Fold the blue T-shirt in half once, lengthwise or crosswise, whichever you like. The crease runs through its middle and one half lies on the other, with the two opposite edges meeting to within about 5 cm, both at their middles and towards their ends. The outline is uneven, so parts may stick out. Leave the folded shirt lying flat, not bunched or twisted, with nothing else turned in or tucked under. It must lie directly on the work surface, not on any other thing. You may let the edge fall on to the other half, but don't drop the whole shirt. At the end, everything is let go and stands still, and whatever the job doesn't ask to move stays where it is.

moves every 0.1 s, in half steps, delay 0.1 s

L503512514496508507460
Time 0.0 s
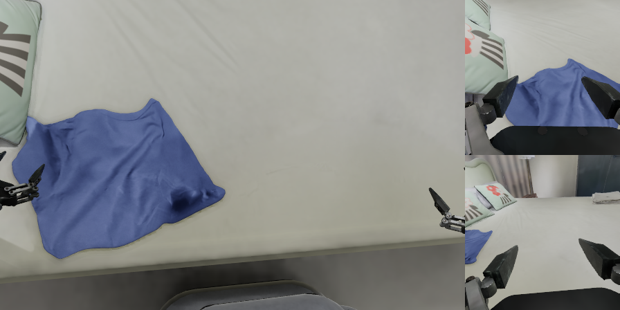C575 R611768308453525584587501549089e590745173 L389770319525555579595501469088e408750185

L505524528491516515460
L509546553484528525460
L514564571477536533472
L515574577476540535484
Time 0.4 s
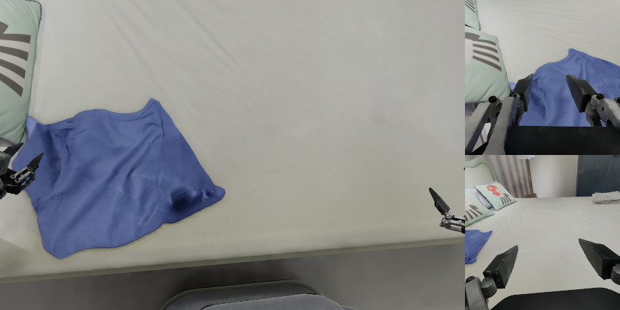C575 R611768308453525584587501549089e590745173 L391778328528568568587513452040e398744195

L515580577476542535492
L515588575474542535500e447452635
L511592578474540537500
L511598578474540537500
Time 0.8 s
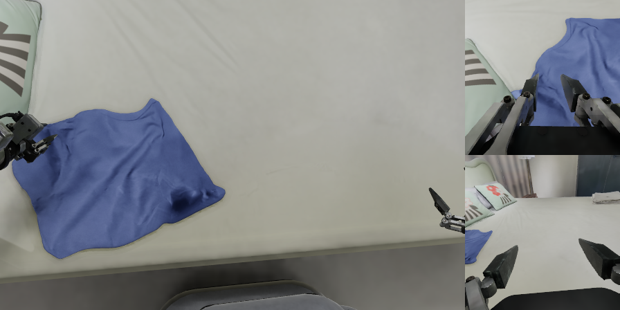C575 R611768308453525584587501549089e590745173 L393795344524585546563523426032e387736221

L516602579476540535500
L515600575477536531500
L509598568477534531500
L504584557482528527500
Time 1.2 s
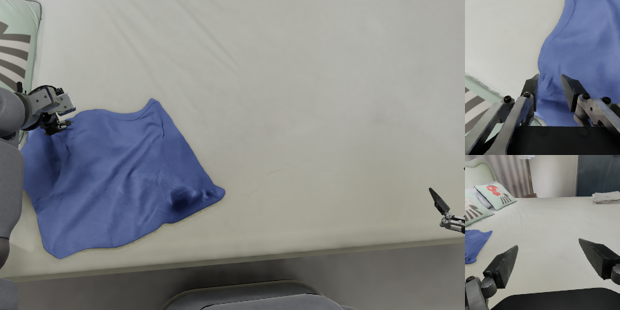C575 R611768308453525584587501549089e590745173 L396816359511596526533521408032e394734249

L505570544485522520500
L495550528489514515500
L497534519492508510500
L492518508495502505500
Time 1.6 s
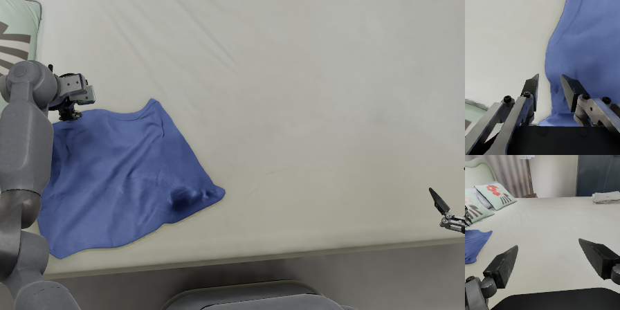C575 R611768308453525584587501549089e590745173 L397827366503598518519517403032e404733265

L499506502
hold
hold
hold
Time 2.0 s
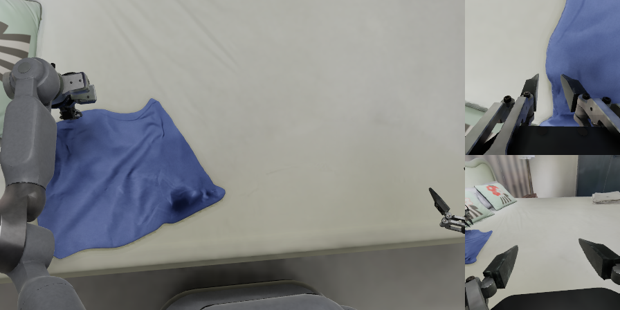C575 R611768308453525584587501549089e590745173 L397827366503599517519516403032e406732268

L499518504
L500534506
L505540503
L500532502
L500518502
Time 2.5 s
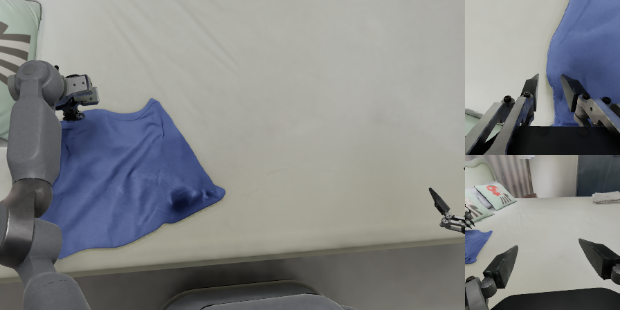C575 R611768308453525584587501549089e590745173 L397834367503599517519516403032e409732270

L500514502
L501514504
L501514504
L500516502
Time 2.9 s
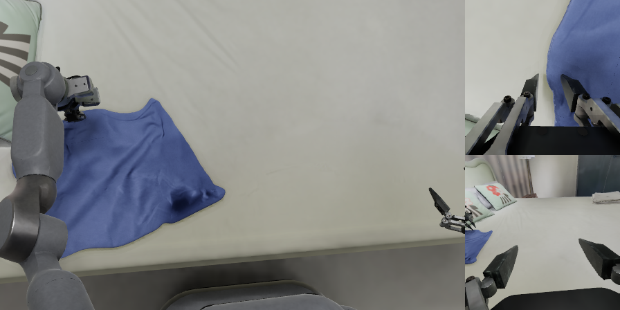C575 R611768308453525584587501549089e590745173 L397836368503599517519516403032e411732272

L502514500
L502514500
L502518501
L502516500
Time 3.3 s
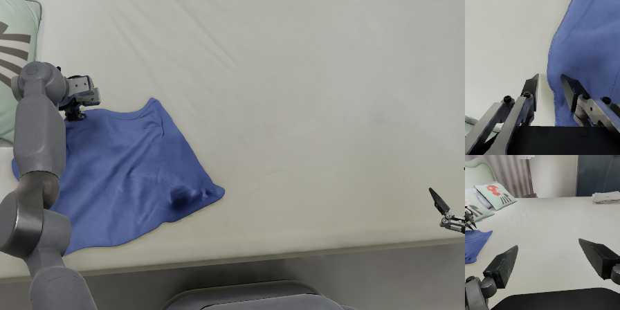C575 R611768308453525584587501549089e590745173 L397837369503598517519517403032e413732274

L502516493498500500468
L504514491498500500468
L502512493500500500478
L503510489498500500491
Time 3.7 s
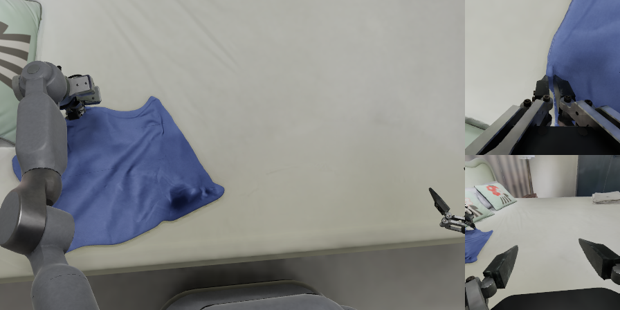C575 R611768308453525584587501549089e590745173 L397838370502598518519517403009e414731275

L502508491498500500491
L502508491498500500491
L500506494
L500506494
L500506494
L500506494
L500506494
L500506494
L500506494
L500506494
L500506494
L500506494
L500506494
L500506494
L500506494
L507498496
L516492496
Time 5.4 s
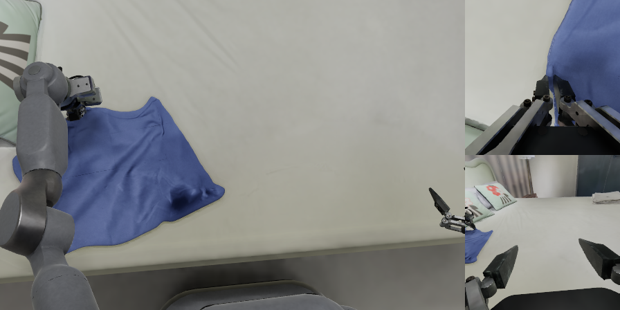C575 R611768308453525584587501549089e590745173 L397838369502598517519517403009e414732274

L525486500
L531482507
L530464511504500499491
L523448511508500500491
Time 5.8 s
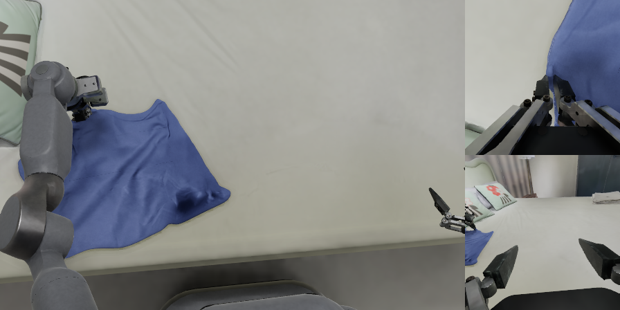C575 R611768308453525584587501549089e590745173 L403836368502599516520515403009e411734270

L515422500517502502491
L516402492526502504491
L519392479530502505491
L527390468532504504491
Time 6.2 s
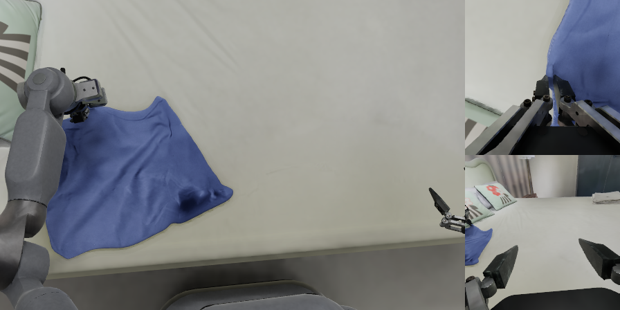C575 R611768308453525584587501549089e590745173 L403821364498596528520528406009e399736254

L528396456532506504491
L527400444530504505491
L530412431530504505491
L532420424530504505491
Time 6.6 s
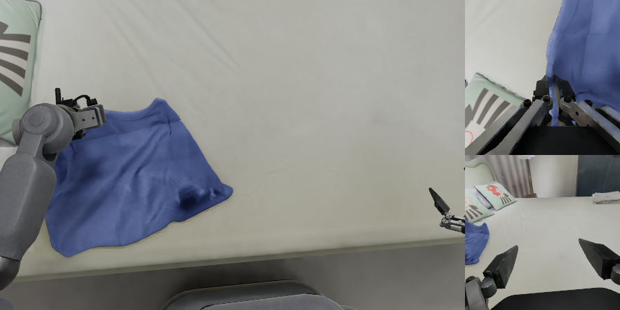C575 R611768308453525584587501549089e590745173 L406804352495588547518547414009e387734231

L533436411530504505491e473482367
L534446407530504505491e484480364
L532464397528502505491
L531474395526502506491
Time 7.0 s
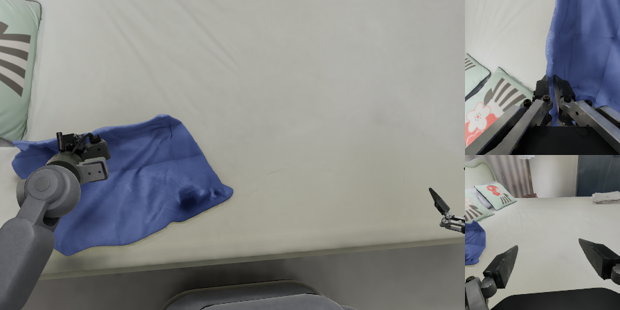C575 R611768308453525584587501549089e590745173 L410794334492576565515565425009e383729204

L533492393526502506491
L532502391526502504491e539476358
L530520391522502505491e565492356
L525528395523498502491
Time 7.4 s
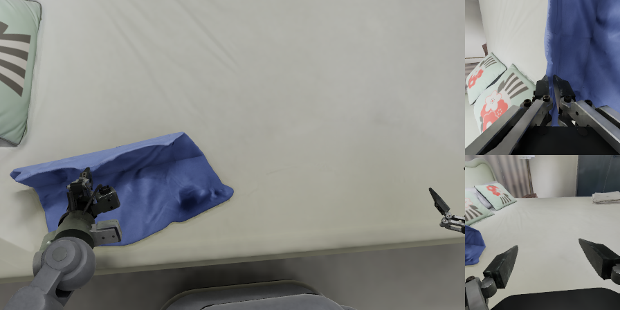C575 R611768308453525584587501549089e590745173 L416795313490562578511579439009e387722178

L523542401523498502491
L519556404524500504491
L517572411522500505491e585510421
L514582416517498504491e588524439
